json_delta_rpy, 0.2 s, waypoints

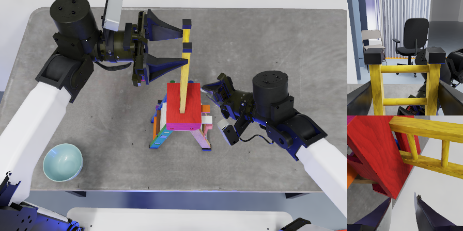R 339 -64 269, 56 66 -49, 25 43 87, 22. L 327 7 449, 0 -100 -1, -100 0 2, 61. Camera 13 15 839, 41 1 -91, 2 -100 0

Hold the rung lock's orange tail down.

{"right": {"position": {"x": -4.1, "y": -4.7, "z": -11.7}, "rotation": {"roll": 0.7, "pitch": 14.9, "yaw": -3.9}, "grip": 0.36}, "left": {"position": {"x": -6.3, "y": 1.7, "z": -3.3}, "rotation": {"roll": -0.6, "pitch": -1.8, "yaw": -1.0}, "grip": 0.23}}
